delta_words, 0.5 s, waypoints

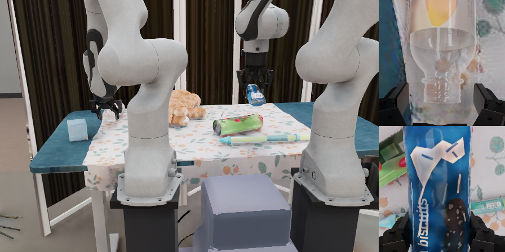R 239 281 1274, 1 100 1, 100 -1 -6, 48. L -356 421 1462, 2 91 42, 100 0 -5, 64. Camera 458, 0 30 95, 100 1 0

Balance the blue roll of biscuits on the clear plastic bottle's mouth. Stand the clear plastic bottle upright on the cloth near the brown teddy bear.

R tipaway 0 close 12 L right 1 up 2 near 1 close 64
